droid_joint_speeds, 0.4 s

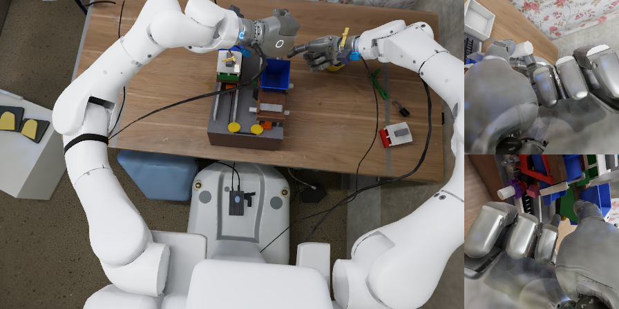R joints 52 -43 -134 -75 101 -27 30, 605 -99 224, -32 90 -29, -32 18 93, 27, tips -61 -143 236, -58 -178 236, -29 -143 139, -8 -144 134, 11 -149 126. L joints -15 40 51 -105 81 -60 -5, 586 -29 367, 85 -4 -52, -2 -100 4, 14, tips -61 154 218, -60 178 219, -33 153 124, -12 156 120, 8 161 112. Camera 107 43 1037, 20 2 -98, 8 -100 0

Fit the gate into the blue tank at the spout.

[0.00, 0.00, 0.00, 0.00, 0.00, 0.00, 0.00, 0.70, 0.000, 0.000, 0.000, 0.000, 0.000, 0.000, 0.000, 0.000, 0.000, 0.000, 0.000, 0.000, 0.000, 0.000, 0.000, 0.04, -0.02, 0.04, -0.07, -0.02, 0.06, -0.10, 1.00, 0.000, 0.000, 0.000, 0.000, 0.000, 0.000, 0.000, 0.000, 0.000, 0.000, 0.000, 0.000, 0.000, 0.000, 0.000]
